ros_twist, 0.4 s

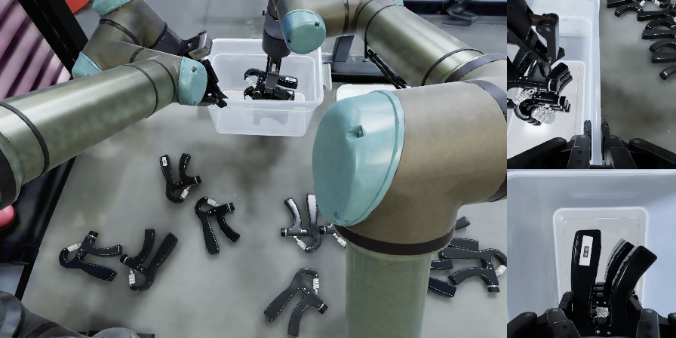R 699 5 123, 0 13 -99, -100 4 1, 61. L 581 122 174, 0 -53 -85, -100 0 0, 12. Camera 75 1 765, 47 5 -88, 5 -100 -2

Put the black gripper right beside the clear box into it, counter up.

right_twist: {linear: {x: -0.002, y: 0.000, z: -0.007}, angular: {x: 0.00, y: 0.00, z: 0.00}}
right_gripper: {position: 0.021}
left_twist: {linear: {x: 0.000, y: 0.000, z: 0.000}, angular: {x: 0.00, y: 0.00, z: 0.00}}
left_gripper: {position: 0.000}
